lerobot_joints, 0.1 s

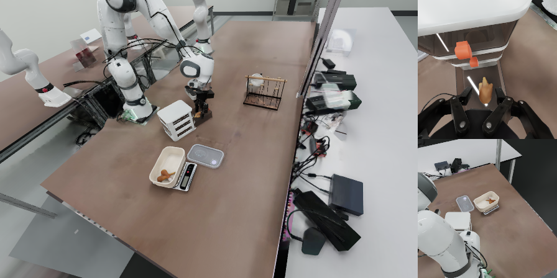R joints 57 19 -37 -140 1 141 147, 408 95 23, -17 -25 -95, -80 59 -1, 59. Camera 880 -602 744, -34 56 -76, 91 41 -10
{"j1.pos": 56.9, "j2.pos": 19.4, "j3.pos": -36.9, "j4.pos": -139.7, "j5.pos": 0.9, "j6.pos": 140.9, "j7.pos": 146.6, "grip.pos": 94}

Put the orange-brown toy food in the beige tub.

{"j1.pos": 56.1, "j2.pos": 19.8, "j3.pos": -36.0, "j4.pos": -139.0, "j5.pos": 2.1, "j6.pos": 140.8, "j7.pos": 144.9, "grip.pos": 94}
